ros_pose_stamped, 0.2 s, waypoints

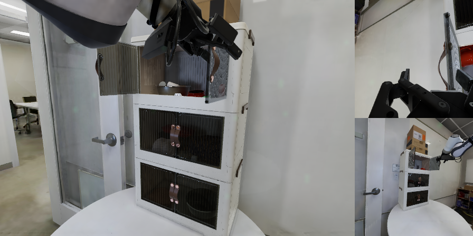R 685 -256 690, 67 -55 -50, 63 78 -1, 89. Camera 240 -327 628, 90 38 -19, 40 -92 2
pose: {position: {x: 0.6854, y: -0.2556, z: 0.6903}, orientation: {x: 0.287, y: 0.816, z: -0.170, w: 0.472}}
gripper: {position: 0.0890}

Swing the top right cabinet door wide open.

pose: {position: {x: 0.6727, y: -0.2634, z: 0.6894}, orientation: {x: 0.280, y: 0.819, z: -0.163, w: 0.473}}
gripper: {position: 0.0887}
